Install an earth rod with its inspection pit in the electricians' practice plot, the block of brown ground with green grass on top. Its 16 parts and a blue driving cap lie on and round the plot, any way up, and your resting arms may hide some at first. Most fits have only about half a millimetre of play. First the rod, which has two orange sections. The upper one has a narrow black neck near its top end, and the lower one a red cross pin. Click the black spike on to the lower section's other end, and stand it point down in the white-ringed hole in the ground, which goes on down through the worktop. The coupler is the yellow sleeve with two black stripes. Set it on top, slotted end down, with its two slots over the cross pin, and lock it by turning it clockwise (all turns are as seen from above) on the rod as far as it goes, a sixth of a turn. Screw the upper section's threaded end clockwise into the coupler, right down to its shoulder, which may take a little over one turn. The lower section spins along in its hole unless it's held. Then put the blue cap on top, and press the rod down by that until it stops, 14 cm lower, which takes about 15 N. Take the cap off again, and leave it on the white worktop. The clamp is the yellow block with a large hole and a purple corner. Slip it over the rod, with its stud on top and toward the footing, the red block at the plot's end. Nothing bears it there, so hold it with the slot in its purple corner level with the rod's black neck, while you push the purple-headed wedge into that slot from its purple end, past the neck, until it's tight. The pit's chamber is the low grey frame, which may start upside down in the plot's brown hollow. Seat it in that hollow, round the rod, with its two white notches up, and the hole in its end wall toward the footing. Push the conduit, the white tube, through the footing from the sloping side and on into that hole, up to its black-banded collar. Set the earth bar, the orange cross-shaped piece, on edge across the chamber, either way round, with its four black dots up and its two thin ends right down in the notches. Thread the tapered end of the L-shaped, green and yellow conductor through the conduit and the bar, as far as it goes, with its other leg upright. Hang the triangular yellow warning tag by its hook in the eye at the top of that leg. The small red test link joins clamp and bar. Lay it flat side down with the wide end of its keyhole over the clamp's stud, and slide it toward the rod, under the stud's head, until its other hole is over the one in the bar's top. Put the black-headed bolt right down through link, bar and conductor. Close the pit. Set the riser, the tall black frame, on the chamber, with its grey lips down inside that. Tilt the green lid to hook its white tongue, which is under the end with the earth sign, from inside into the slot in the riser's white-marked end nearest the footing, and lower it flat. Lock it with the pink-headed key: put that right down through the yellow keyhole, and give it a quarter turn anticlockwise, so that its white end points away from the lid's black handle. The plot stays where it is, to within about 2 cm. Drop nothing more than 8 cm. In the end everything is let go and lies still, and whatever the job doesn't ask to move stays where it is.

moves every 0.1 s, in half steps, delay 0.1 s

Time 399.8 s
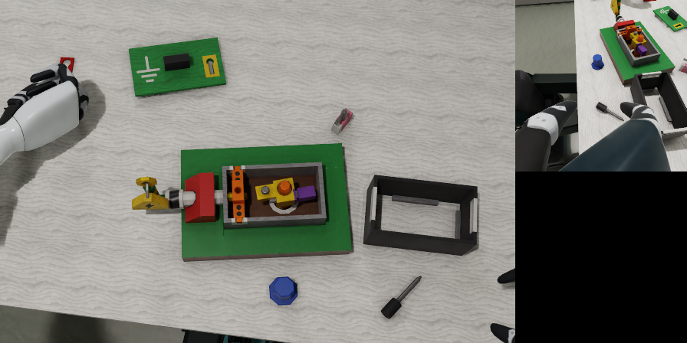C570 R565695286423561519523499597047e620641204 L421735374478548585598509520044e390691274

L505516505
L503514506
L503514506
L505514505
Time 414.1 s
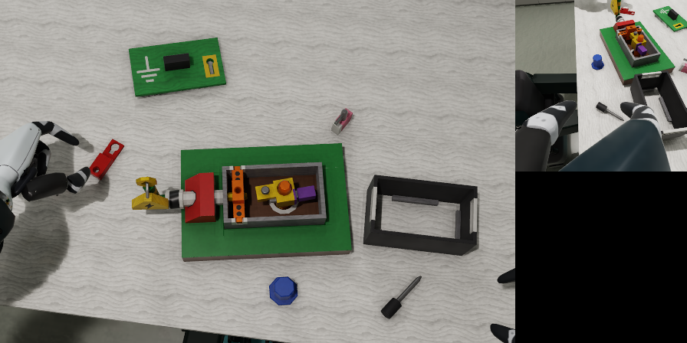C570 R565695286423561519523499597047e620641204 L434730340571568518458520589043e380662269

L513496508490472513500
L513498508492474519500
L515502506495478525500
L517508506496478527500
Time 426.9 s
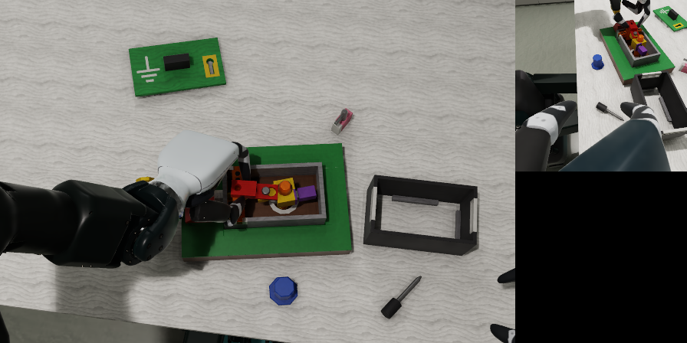C570 R565695286423561519523499597048e620641204 L493728327547586482524507597022e432639291

L504496499
hold
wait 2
L500498500500494500490
L500498500500488500490
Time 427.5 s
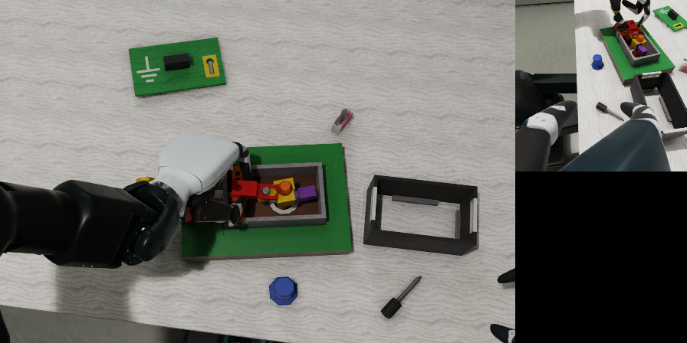C570 R565695286423561519523499597048e620641204 L493728327548586482522507597022e432639291

L500498498500486500490
L502498498500486498490
L502498498500492500490e518490498
Le516488498
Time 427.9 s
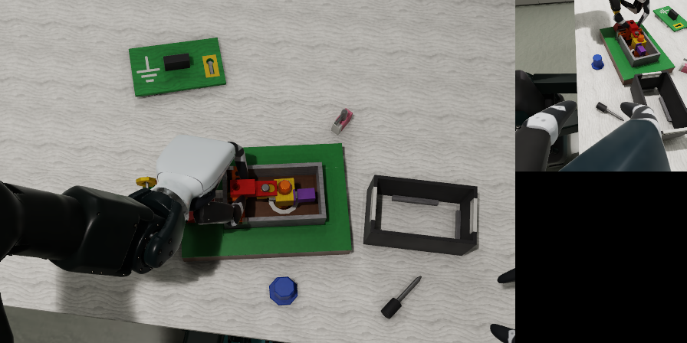C570 R565695286423561519523499597048e620641204 L492728327550586487513508599022e434639291

L502496500
hold
hold
hold
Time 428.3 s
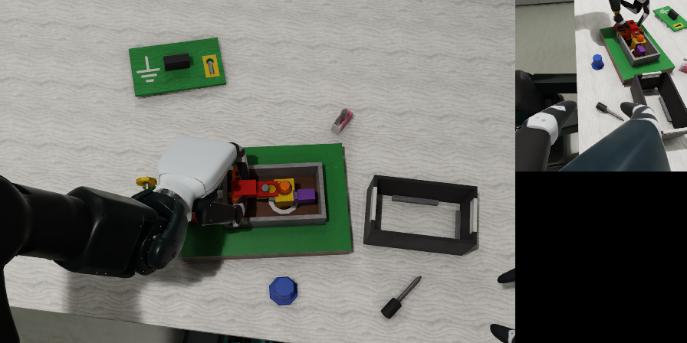C570 R565695286423561519523499597048e620641204 L493728327549586487512508599022e435638291

L500498500500500498533
L500500500500500500533
L500500500500500500521
L498502500500500500506
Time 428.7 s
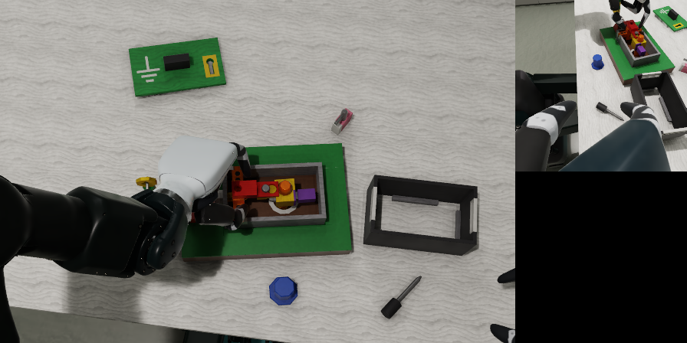C570 R565695286423561519523499597048e620641204 L493728327549586487513508599041e435638291

hold
Le508496499
Le510496499
hold
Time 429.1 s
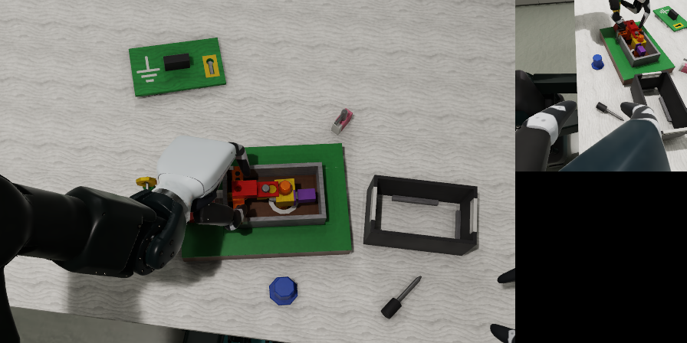C570 R565695286423561519523499597048e620641204 L492728327550586487513508599042e436638291

hold
hold
hold
R496502501502490488487 L496480501
R490504501505480477487 L490464503
